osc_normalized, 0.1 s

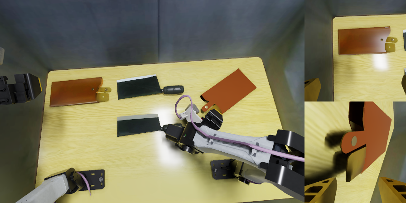R 200 -229 50, 57 -61 -55, 38 -40 83, 48. L 277 359 299, 47 1 -88, 2 -100 0, 91. Camera 94 17 697, 28 -2 -96, -7 -100 0

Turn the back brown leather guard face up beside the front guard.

[0.025, -0.023, -0.023, 0.002, -0.001, -0.005, -0.01, 0.000, 0.000, 0.000, 0.000, 0.000, 0.000, -0.95]
